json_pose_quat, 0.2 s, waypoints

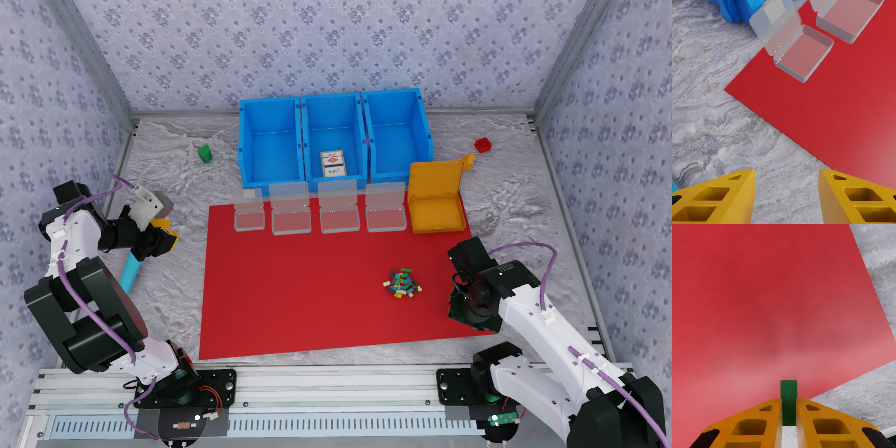R 129 -273 54, 12 -6 -99, -40 -92 0, 6. L 297 352 130, 46 -53 -71, -75 -66 1, 33. Camera -169 -5 950, 50 0 -86, -1 -100 -1
{"right": {"position": [0.129, -0.273, 0.054], "rotation": [0.015, 0.976, -0.205, 0.064], "gripper": 0.006}, "left": {"position": [0.297, 0.352, 0.130], "rotation": [0.159, 0.843, -0.379, 0.346], "gripper": 0.033}}

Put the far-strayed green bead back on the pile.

{"right": {"position": [0.131, -0.270, 0.055], "rotation": [0.013, 0.976, -0.206, 0.067], "gripper": 0.002}, "left": {"rotation": [0.160, 0.843, -0.379, 0.346]}}
